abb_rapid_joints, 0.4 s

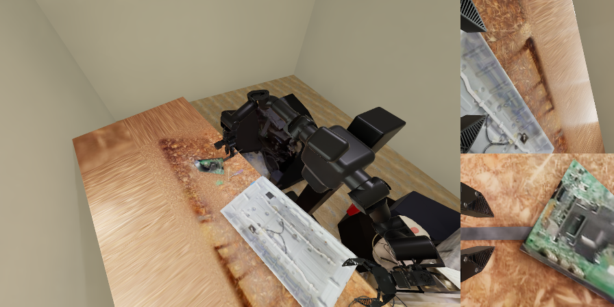R joints 50 -98 -37 -96 -92 68 1, 329 -509 32, 1 0 -100, 19 -98 0, 41. L joints 27 24 75 -151 7 73 -87, 261 443 254, 74 -32 -60, -39 -92 2, 103. Camera 699 270 1139, -27 -56 -78, -90 43 0
T_ROB_R: MoveAbsJ [50.4,-98.1,-36.5,-96.0,-92.3,68.0,1.4], vmax, fine, tool0;
T_ROB_R: g_MoveTo 40.6;
T_ROB_L: MoveAbsJ [27.2,24.5,74.6,-150.7,7.4,72.7,-87.3], vmax, fine, tool0;
T_ROB_L: g_MoveTo 103.0;

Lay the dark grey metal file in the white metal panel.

T_ROB_R: MoveAbsJ [52.0,-98.2,-35.6,-95.8,-90.9,66.2,2.5], vmax, fine, tool0;
T_ROB_R: g_MoveTo 40.2;
